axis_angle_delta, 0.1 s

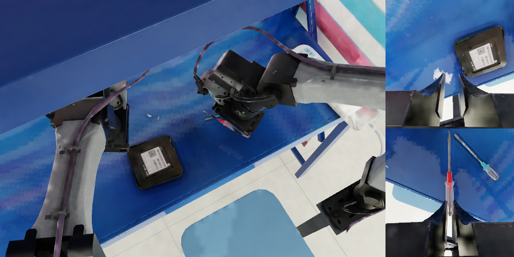R 270 -115 81, 26 18 -95, 49 -87 -2, 9. L 352 156 107, 29 -16 -94, -49 -87 0, 23. Camera 14 144 841, 37 -20 -91, -47 -88 0

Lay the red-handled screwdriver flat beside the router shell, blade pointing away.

right position: 0.3 2.8 1.2; rotation: -0.01 -0.15 -0.99 18.8; gripper: 0.0
left position: 0.0 0.0 0.0; gripper: 2.4
